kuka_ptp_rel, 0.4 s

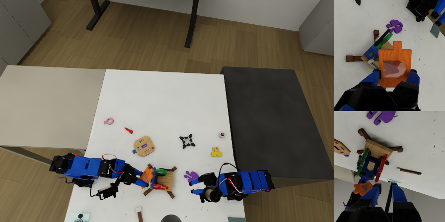R joints 4 -65 47 60 111, -31 -128 142, -10 74 -67, -91 -34 -23, 19. L joints -7 -33 39 40 -42, -6 65 122, 0 -70 -71, -71 -50 50, 47. Camera -90 -19 824, 47 2 -88, 8 -100 2

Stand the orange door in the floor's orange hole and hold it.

R: PTP_REL {A1 -9.82, A2 38.63, A3 -20.63, A4 -15.87, A5 19.38}
R: GRIP(21.8)
L: PTP_REL {A1 16.95, A2 21.73, A3 -6.65, A4 -24.04, A5 19.87}
L: GRIP(1.8)
